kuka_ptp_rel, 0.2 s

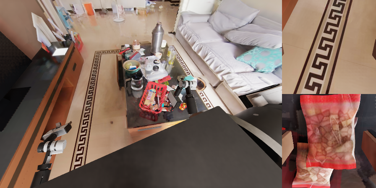R joints 107 -85 -71 -89 6 116 83, 419 -449 34, -12 15 -98, -97 17 15, 56. L joints -79 -89 103 -102 15 47 -20, 616 470 32, 72 1 -69, 3 -100 1, 74. Torso joints 402. Base. Head -23 54. Camera 133 -27 864, 53 -22 -82, -38 -93 1

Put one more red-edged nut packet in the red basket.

R: PTP_REL {A1 -0.62, A2 -0.26, A3 -0.07, A4 1.33, A5 -0.06, A6 -1.88, A7 -0.09}
R: GRIP(54.8)
